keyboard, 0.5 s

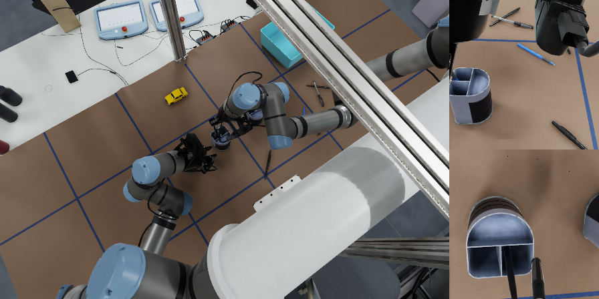R -25 1086 468, -31 94 14, -81 -19 -55, 8. L -50 1026 316, 59 71 38, 55 0 -84, 32. Camera 1361, 0 95 30, 100 0 0

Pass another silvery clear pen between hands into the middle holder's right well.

R> d1 w5 l2 x7 L> x1
